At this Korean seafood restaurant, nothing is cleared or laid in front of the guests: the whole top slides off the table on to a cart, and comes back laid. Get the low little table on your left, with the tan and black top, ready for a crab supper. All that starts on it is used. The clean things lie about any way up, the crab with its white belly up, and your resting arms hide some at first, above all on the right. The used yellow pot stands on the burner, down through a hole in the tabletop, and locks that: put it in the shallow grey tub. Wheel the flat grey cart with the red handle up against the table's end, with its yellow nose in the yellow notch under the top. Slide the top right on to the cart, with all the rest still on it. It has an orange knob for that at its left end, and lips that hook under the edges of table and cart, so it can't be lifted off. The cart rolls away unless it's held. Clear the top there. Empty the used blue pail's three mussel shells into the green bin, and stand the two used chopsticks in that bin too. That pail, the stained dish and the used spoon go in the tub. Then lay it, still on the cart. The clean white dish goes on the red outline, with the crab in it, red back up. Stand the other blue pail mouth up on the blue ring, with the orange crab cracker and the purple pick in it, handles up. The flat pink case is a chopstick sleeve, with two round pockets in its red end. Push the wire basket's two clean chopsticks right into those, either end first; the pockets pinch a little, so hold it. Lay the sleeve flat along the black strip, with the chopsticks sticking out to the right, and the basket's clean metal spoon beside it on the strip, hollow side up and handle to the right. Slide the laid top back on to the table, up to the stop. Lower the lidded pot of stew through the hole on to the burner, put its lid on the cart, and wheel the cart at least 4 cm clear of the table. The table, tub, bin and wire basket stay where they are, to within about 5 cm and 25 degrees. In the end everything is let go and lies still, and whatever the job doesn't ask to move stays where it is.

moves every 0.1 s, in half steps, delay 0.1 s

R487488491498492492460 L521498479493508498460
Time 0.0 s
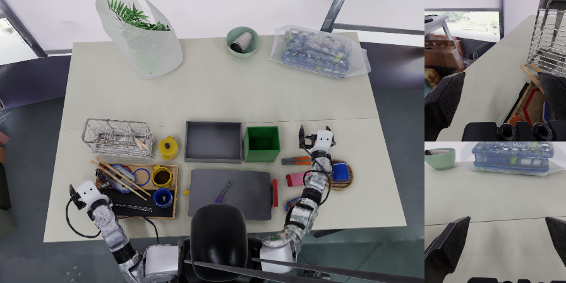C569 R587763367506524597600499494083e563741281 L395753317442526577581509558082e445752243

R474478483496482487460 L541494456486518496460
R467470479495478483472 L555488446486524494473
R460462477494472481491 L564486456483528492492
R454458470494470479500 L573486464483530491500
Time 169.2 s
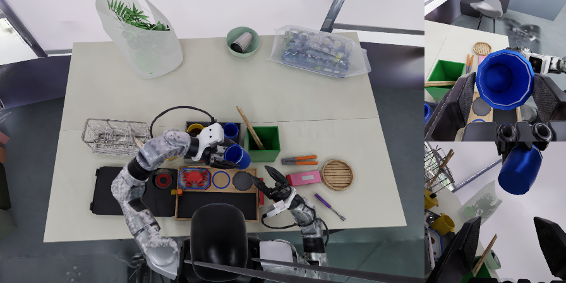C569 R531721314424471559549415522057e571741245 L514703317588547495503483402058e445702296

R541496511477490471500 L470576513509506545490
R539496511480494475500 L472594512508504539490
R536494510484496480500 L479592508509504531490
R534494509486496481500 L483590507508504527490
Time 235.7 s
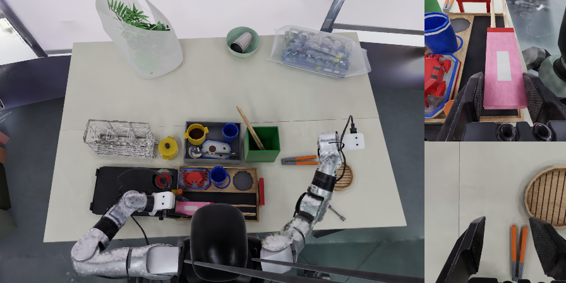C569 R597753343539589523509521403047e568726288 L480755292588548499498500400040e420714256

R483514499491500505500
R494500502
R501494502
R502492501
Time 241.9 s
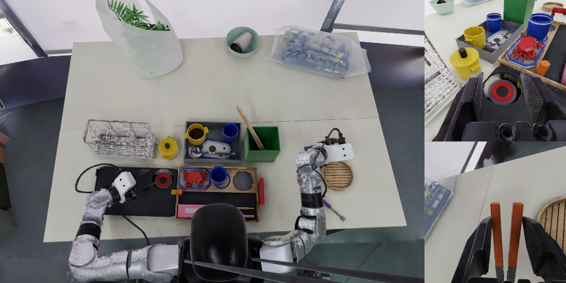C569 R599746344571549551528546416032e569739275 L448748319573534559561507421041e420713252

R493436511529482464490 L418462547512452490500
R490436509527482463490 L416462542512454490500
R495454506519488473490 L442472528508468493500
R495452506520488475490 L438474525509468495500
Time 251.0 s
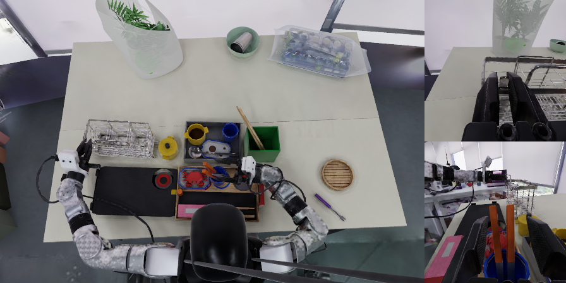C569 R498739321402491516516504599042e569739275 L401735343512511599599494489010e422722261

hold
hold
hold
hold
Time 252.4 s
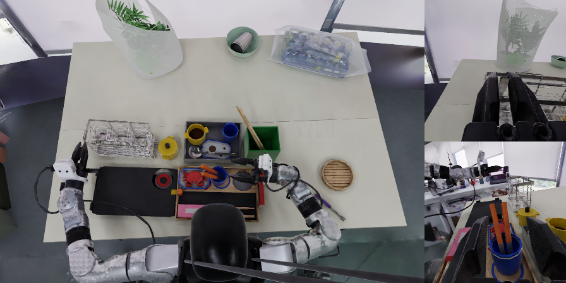C569 R510734321401495515514514598042e575731273 L402723335502494600600492497010e421717249

R489446534463500503500 L502440449541486496492e509534453
R493454527471500502500 L504456457532490501492
R493456527467502501500 L513448461535490504492
R492446536461502501500 L513456452537486504492
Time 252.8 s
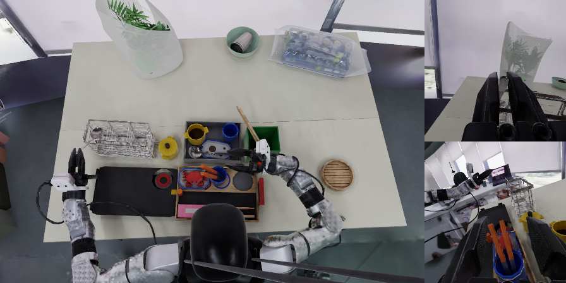C569 R507727325401498515513531594042e575726279 L402716328494476597599489503010e422722242

R494454529471502502500 L511468461528490502492
R495460531465502502500 L525460465530492510492
R492452536461500501500 L539460463534492515492
R494456529470500503500 L533470469526494511492
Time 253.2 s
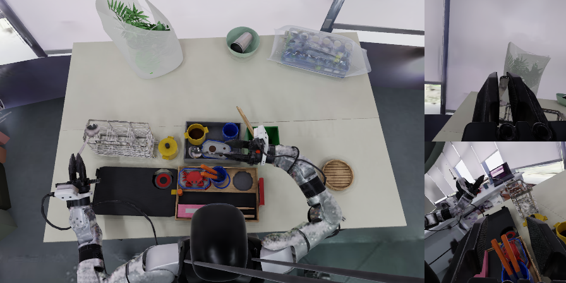C569 R505717331401501514513547587042e573720285 L405711321488458590599491509010e424726239

R495464526468500503500 L549468490515502521492
R493458531465502502500 L562464505509504529492
R492454529470500503500e466482539 L561468507507504529492
R494456529465500502500e458478540 L565468508507504531492
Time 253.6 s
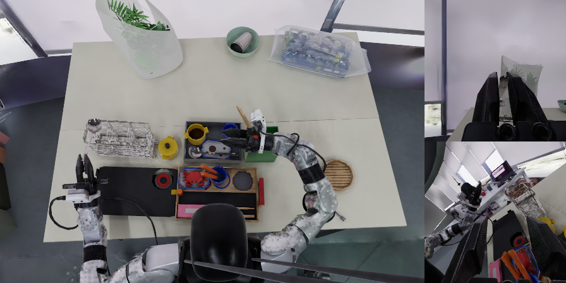C569 R503710336401504513512563577042e568714292 L413705321495450587600504508010e424726239

R494446535465500502500 L570466511508506535492
R499450532471502500500 L563470508509506529492
R503482518480502502500 L565476508509504531492
R504502505490502501500 L571480508510504535492
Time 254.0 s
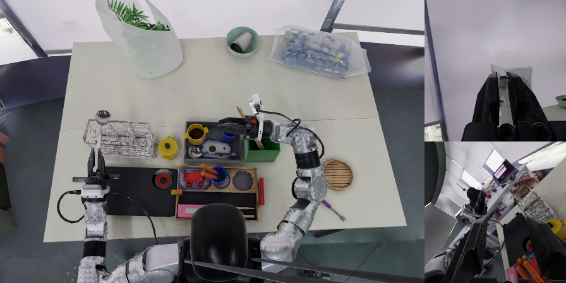C569 R502703341401506512513574566042e561709298 L424700323507446584597521506010e423725242

R498496501 L559486508509504529492e500508513
R498494499e490510507 L561494507509502529492e502514514
R498492499e488512508 L569496507512500532492
R501492502 L556498504510500526492
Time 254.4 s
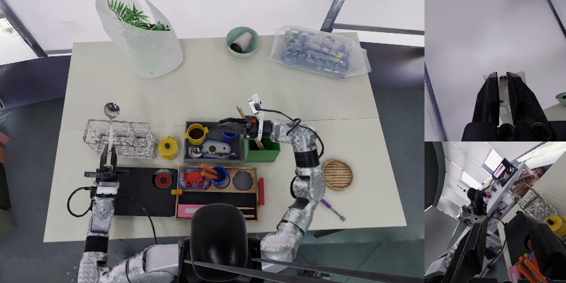C569 R501703340401506512512575565042e561709298 L435697324519443580592540506010e423726245

R505494503 L556504504510500526492
L564506506514500531492
R498496499 L581506507518500539492
L581510507518498540492
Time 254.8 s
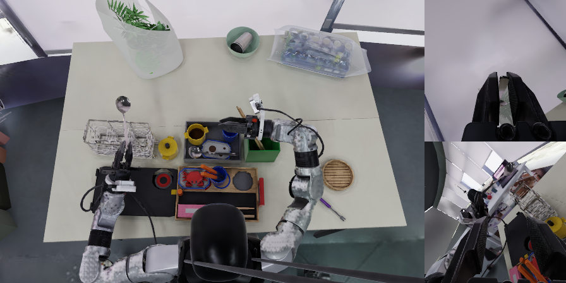C569 R502702341401505512512575565042e560710298 L447697326531441575582556510010e423728249

L579512508520498540492
L579512506520498538492
L577512506522496537492
L575512505523496537492
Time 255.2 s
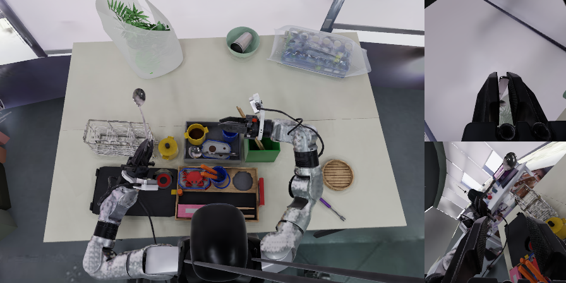C569 R502702341401505512512575565042e560710299 L461698327545441567566572520010e424730255

L573514506525496536492
L572518504525496536492
L570522504525494534492
L568526505527494534492
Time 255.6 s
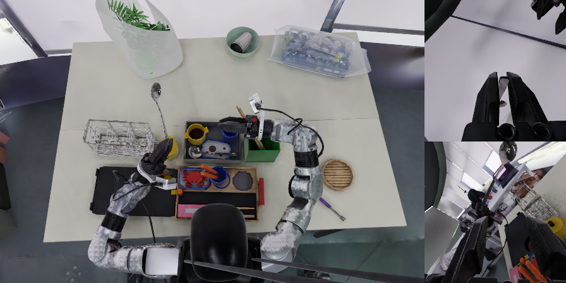C569 R502702340401506512512575565042e560710299 L474700328557443559548581533010e426733262

L566532505529494533492
L564536506529494535492
L556538506526492532492
L549532504524494526492
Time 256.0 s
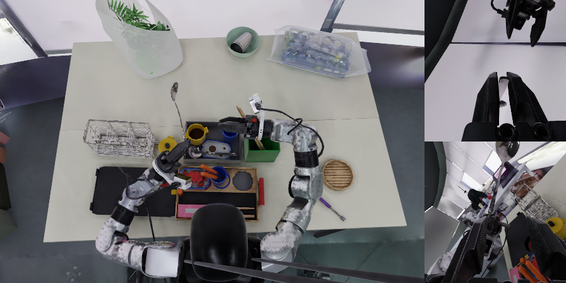C569 R502702340401506512512575565042e560710299 L485706329567446551529583549010e429735267

L540526503521496521492
L525514501514498512492
L521510500511498509492
L521506500511498507491
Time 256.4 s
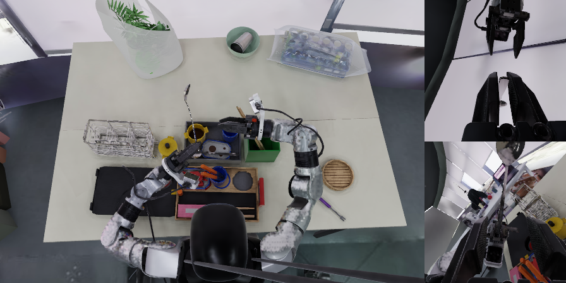C569 R502702340401506512512575565042e560710299 L490710330572450548519581556010e431737270

L521504500512500507491
L519504501510500505491
L516504499510500505491
L516502499510500505491
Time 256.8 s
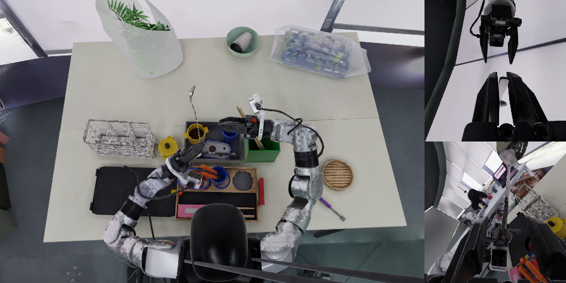C569 R502702340401506512512575565042e560710299 L493712330574452546513579560010e432738271

L518502499510500505491
L514498498507500502491
L510496497
L505492496
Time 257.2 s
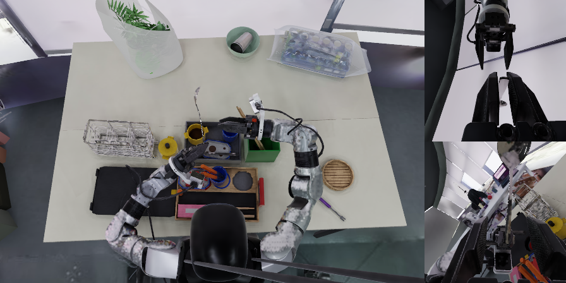C569 R502702340401506512512575565042e560710299 L495714331576453546510577563010e433738272

L505490496
L505490496
L505490496
L503492497
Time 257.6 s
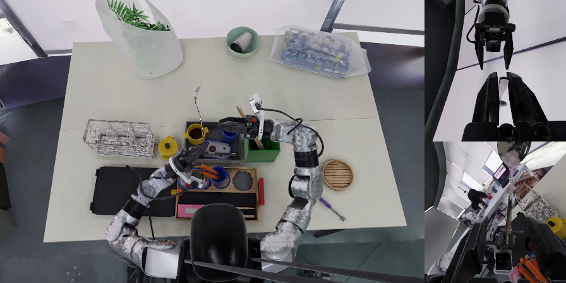C569 R502702340401506512512575565042e560710299 L495713331575452545511577563010e433739272

L503494497
L501496498
hold
hold
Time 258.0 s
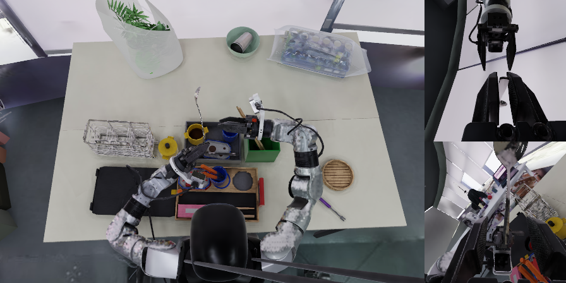C569 R502702340401506512512575565042e559710299 L496713330575452545511576564010e433739273

hold
R481502506498498501491
R464502511498496499491
R458502514498498499495
R469502514
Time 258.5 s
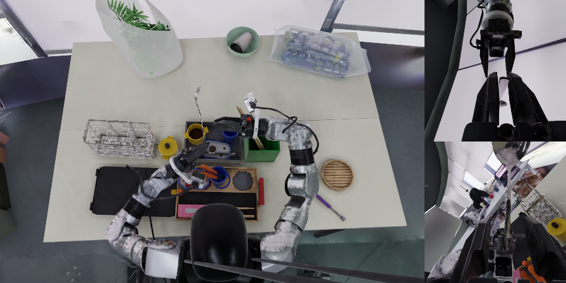C569 R497702341401505510510576564034e556710300 L496713330575452545511576564010e433739273

R474504510499500498500
R477502507
R481500506
R483500505
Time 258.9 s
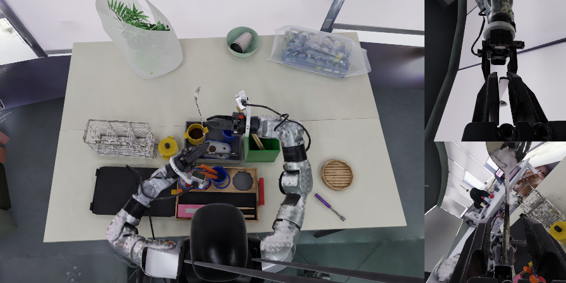C569 R492703343401505509510577563034e553709302 L496713330575452545511576564010e433739273

R483500505
R482498503
R484498503
R490496501
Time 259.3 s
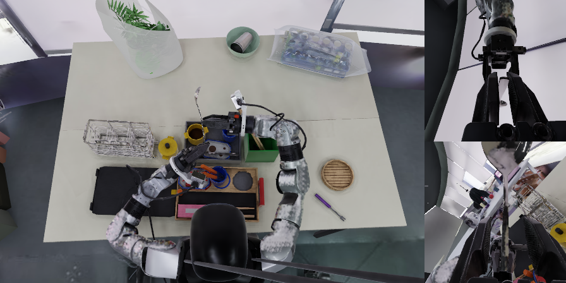C569 R490704343401506510511577563034e551709303 L496713330575452545511576564010e433739273

R494494500
R498492499502500501467
R498492499502500501467
R497492497502498501482
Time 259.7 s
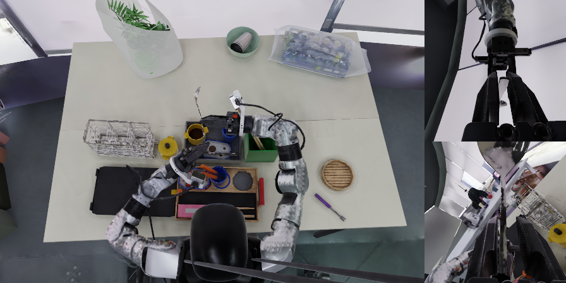C569 R489704343401506510511577563007e551709303 L496713330575452545511576564010e433739273

R498494499502500499494
R498496501502500499495
R498496501502500499495
hold
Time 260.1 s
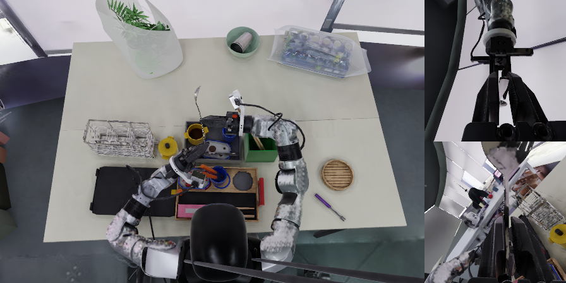C569 R489703343401507510512576564007e551709303 L495713330575451545511576564010e433739273

hold
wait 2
L502502499501500502514
L502502499501500502514
L500500500501500502510
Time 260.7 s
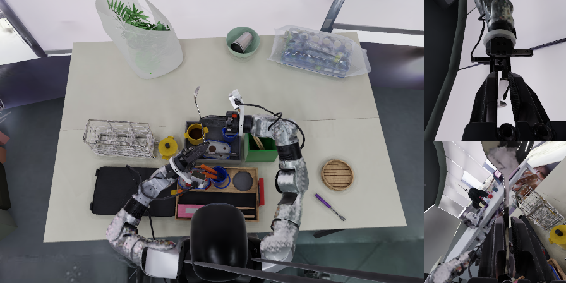C569 R489703343401506510511576564007e551709303 L496713330575451544512576564022e433739272

hold
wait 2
L481512491
L463524480
R529500493501498498495 L455528474
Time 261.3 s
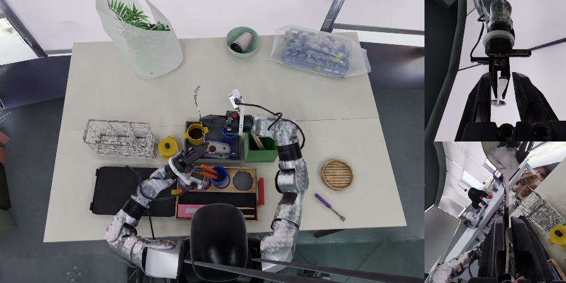C569 R489703343401507510512576564007e552708302 L493715329575452545510577563022e432738270

R559496489501496496495 L459524473
R579496485502496493495 L461522474
R553500488501496496495 L472516483
R542500479508492483495 L466510500487494491512
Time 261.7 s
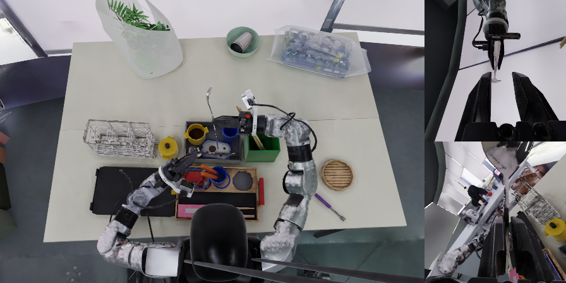C569 R500702342401509509512575566007e556705300 L486719324576452544511576564022e428737263

R538494466512486471495 L455506511474486483512
R541494463518484463495 L444504517463482475506
R535502463515482460495 L444500517465482473500
R531508464515482460495 L444500517463482475500
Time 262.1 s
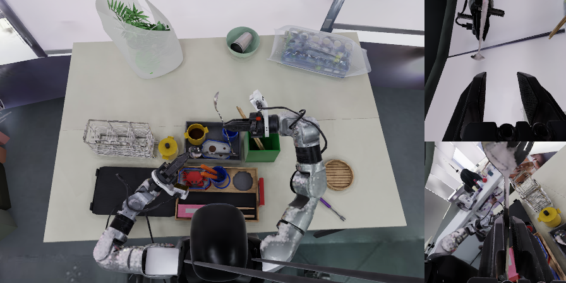C569 R506698335403525500516564575007e559697298 L478721326566454559514585551034e427735258

R533510465515484458495 L444502515463482475500
R532514466517484459495 L447506512462482476500
R530516468517484459495 L449510511462482476500
R526526467517484459495 L452512508462484476500
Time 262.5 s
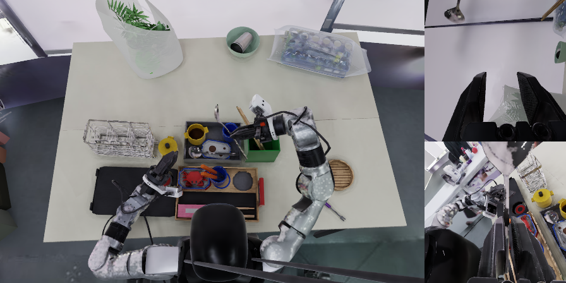C569 R511698327412547493520550584007e560690294 L469723328553462576521593532034e425733252

R524534468517484459495e515472473 L456514507462486476500
R519550465517482459495e521482473 L459518504462488476500
R512562463516482462495 L463522501460490477500
R502578466514482464495 L468524499462492478500
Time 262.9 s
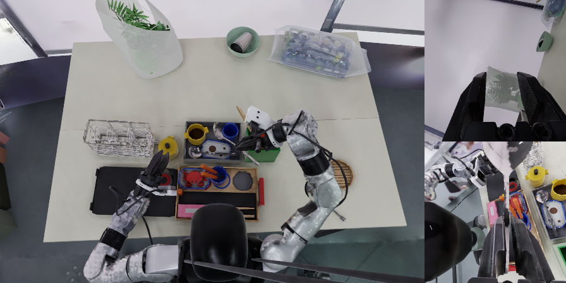C569 R514704321428568491521534592007e563686290 L462727329543475587532594511034e424730248

R497580468514484469495 L474522497467492479500
R495570475512488476495 L478518496472494483500
R493564475513488480495 L484520494473494485500
R493568477514488477495 L485522492470496484500
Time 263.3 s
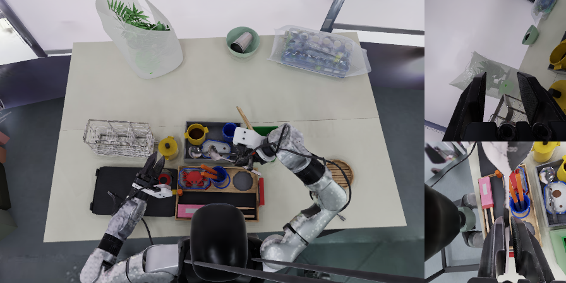C569 R514718315442581491517523596007e565689289 L459730328538488592541591495034e423728244

R493568477514488477495 L487522491472496483500
R493570477514488477495 L489522491472496483500
R491572476514488477495 L490524488470496484500
R493568475513490480495e493506511 L492524488471498486500
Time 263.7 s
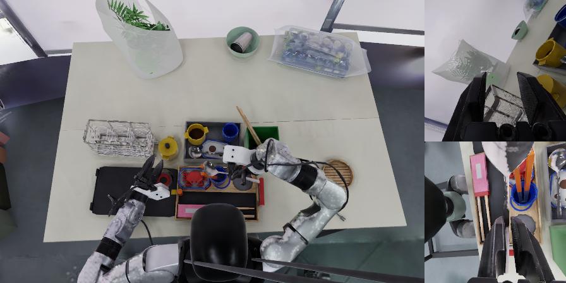C569 R513731310456590493511512599007e565691290 L457734326536500593550585481034e423725242

R493570475513490480495e487504512 L494524487471498486500
R493576475512490478495 L495526485472500483500
R493576475512490476495 L497526484472500483500
R491578484508494483495 L499524484472500483500
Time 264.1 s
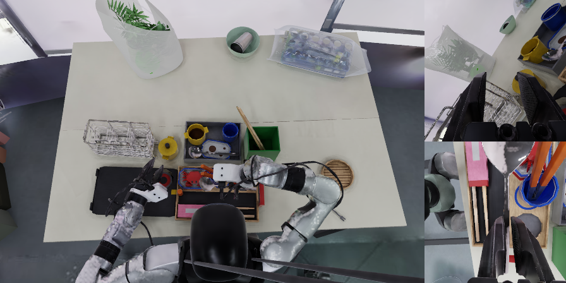C569 R511743305470595499502502600007e562693294 L457738324536512592557575468034e423723240

R489580493503498489495 L503522482473500485500
R485582498503500495495 L503524480473500485500
R485558500 L500518485480498489500
R493528504 L504520480475500485500
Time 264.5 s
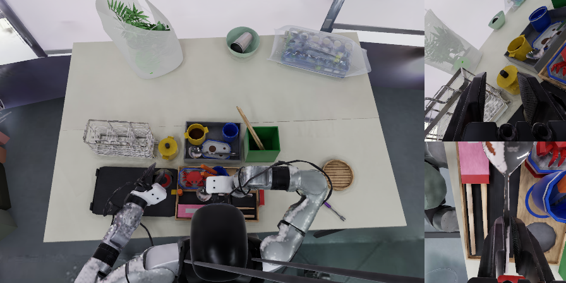C569 R509756303475597500500500600007e558698298 L458741321538522590563565458034e423721238

R497508505e498494501 L509526474465502481500
R499504502e499492498 L515530466459502475500
R499504502 L517528466459502475500
R498504501 L522526462459504473500
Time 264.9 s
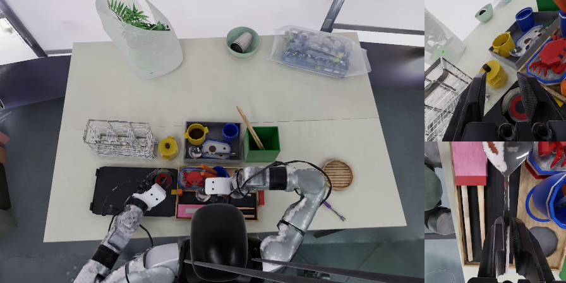C569 R508757303475597500500500600007e558698298 L461745316544534583569546445034e423718237

R499502502 L523524460459504473500
R499502504 L523522460461504474500
L521520465467504479500
L519516472472502483500
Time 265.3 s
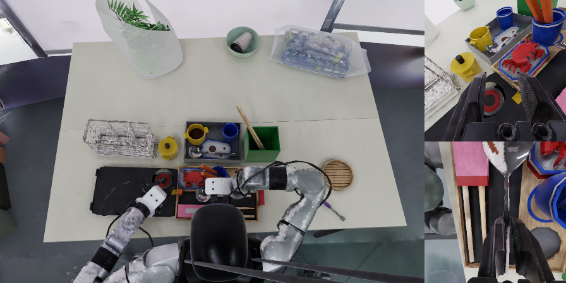C569 R508757303475597500501500600007e558698298 L465748310553544573572523434034e423716236

L509514481480500489500
L508512483483500491500
L506514484485500490500
L507514481483500491500
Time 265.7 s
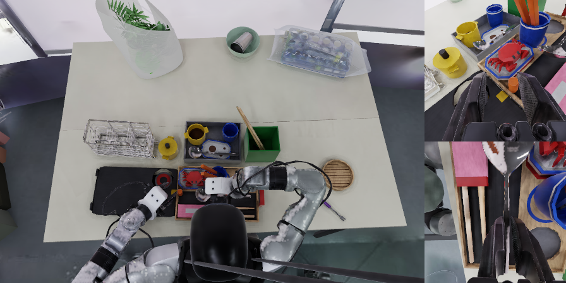C569 R508757303475597500501500600007e558698298 L468749307557547568572512432034e422714236

L505514482483500491500e499482502
L506514479483500491500e497480505
L506510484485500490500
L500506492489498493500
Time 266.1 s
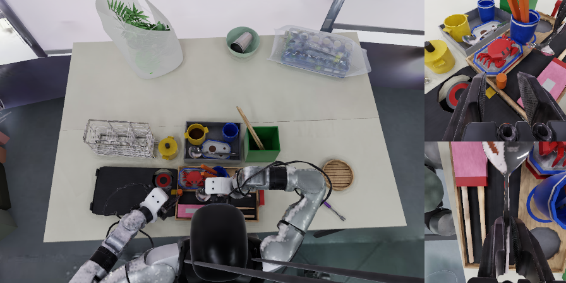C569 R508757303475597500501500600007e558698298 L470750304560550563571503430034e422712237

L497506497493498496500
L495508497496496499500
L495508497
L494508495
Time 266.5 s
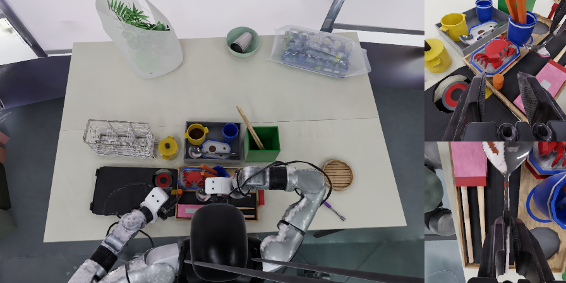C569 R508757303475597500501500600007e558698298 L470750304561550562571502430034e422712237

L496508495
L497506497
L498504499
L498504499
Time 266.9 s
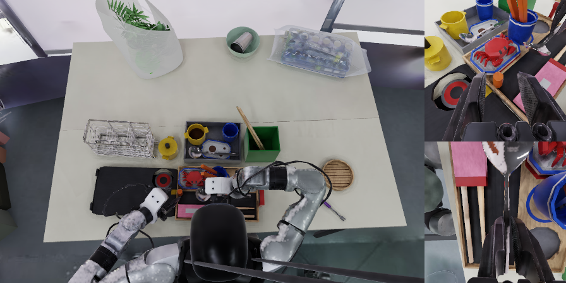C569 R508757303475597500501500600007e558698298 L470751304560550562572500430034e422711237

hold
hold
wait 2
R499516498
R499532498
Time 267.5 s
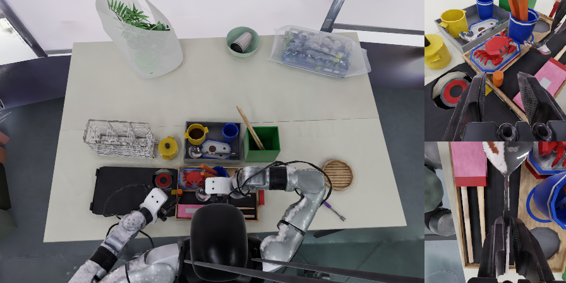C569 R508758303474597500502501600007e558699299 L469751304560550562572500431034e422711237

R499542498
R499544498
R499528498
R498512501
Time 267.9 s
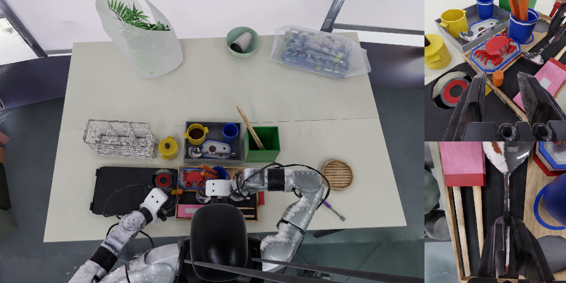C569 R509765303475597500502501600007e558703299 L469751304560550562572500431034e422711237

R498502501502498499514
R499500498499498498509
R499500498499498498505
hold
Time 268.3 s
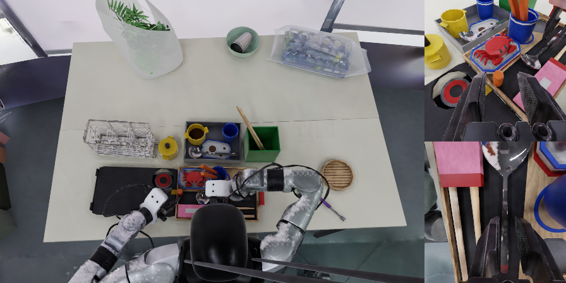C569 R508765303475597500502500600016e558704299 L469751304560550562572500431034e422711237

hold
hold
R506478498
R510458499
R517432495
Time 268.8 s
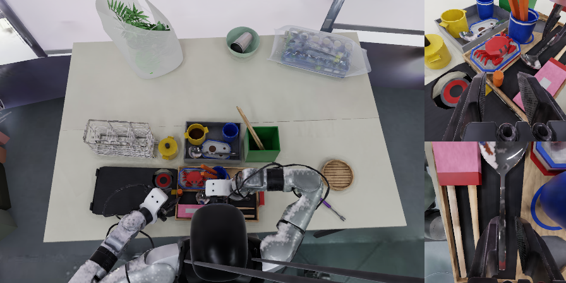C569 R510762304476597502502498600016e558701298 L469751304560550562572500431034e422711237

R519420492
R544444493494508495525
R565476495491518490525
R574498497490522488514
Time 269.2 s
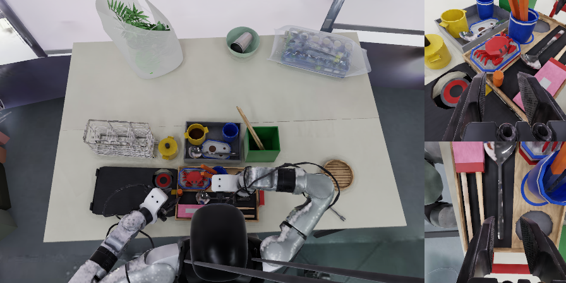C569 R517752304478598500507501600038e563694293 L469751304560550562572500431034e422711237

R576500502492522488500
R581502505494522485500
R581504505493522483500
R581506505493522483500
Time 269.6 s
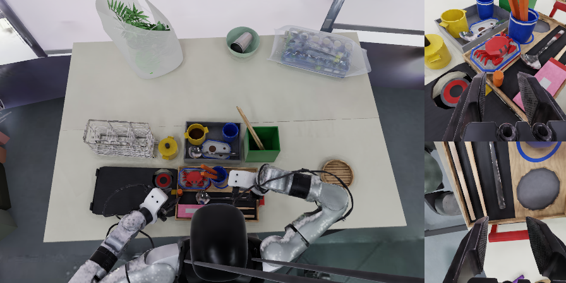C569 R531751304486599499521504598040e570693287 L469751304560550562572500431034e422711237

R583508505493522483500
R581508505493522483500
R583512505493522483500
R583514507493522483500
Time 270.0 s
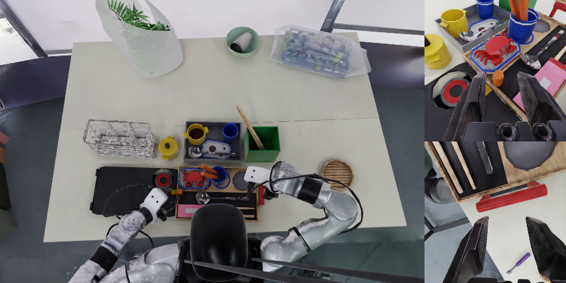C569 R545752305495600496534505594040e573693281 L469751304560550562572500431034e422711237

R584514508493522483500
R583518507493522483500
R585520506493524483500
R583522507493524483500
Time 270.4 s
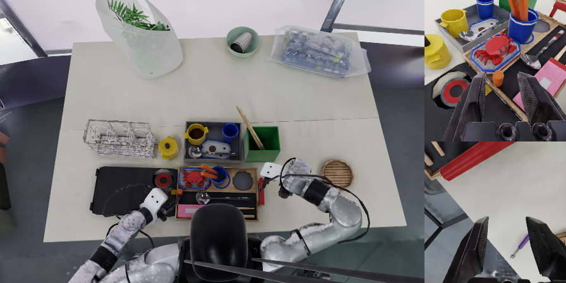C569 R559755306503600492547505588040e576694278 L469751304560550562572500431034e422711237

R585524506493522483500
R585524506493522483500
R580522503495522485500
R557516502497514488500
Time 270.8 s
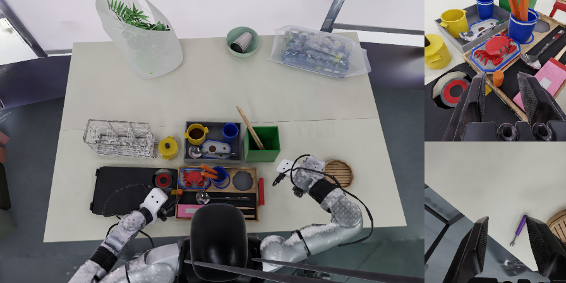C569 R572759307511599487559504580040e576695277 L469751304560550562572500431034e422711237

R546514501497512490500
R544512501495512491500
R542512502495510491500
R536510502498508492500
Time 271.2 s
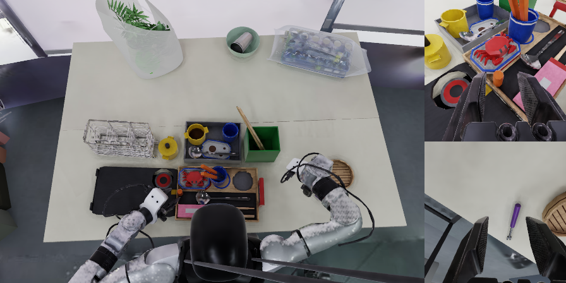C569 R579761308515598485565502576040e576696278 L469751304560550562572500431034e422711237

R531510499498508494500
R527508498496506495500
R525506499496506495500
R523506499498506494500
